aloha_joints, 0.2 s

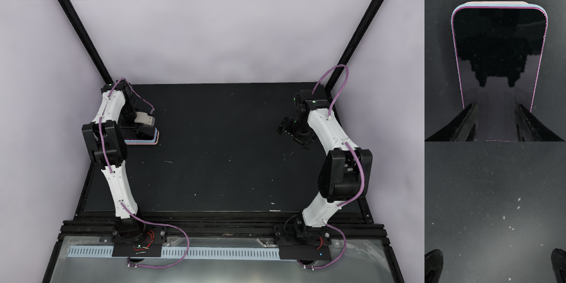R joints 2 98 80 -63 0 37, 346 -296 125, 16 1 -99, -57 -81 -10, 93. L joints 9 128 113 -75 0 99, 431 372 82, 1 1 -100, -100 1 -1, 29. Camera -156 -1 940, 52 3 -86, 1 -100 -3
[0.150, 2.232, 1.974, -1.303, -0.005, 1.733, 0.31, 0.033, 1.706, 1.394, -1.097, -0.005, 0.645, 1.00]

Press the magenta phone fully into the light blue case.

[0.152, 2.243, 1.983, -1.311, 0.001, 1.734, 0.30, 0.033, 1.706, 1.394, -1.097, -0.005, 0.645, 1.00]
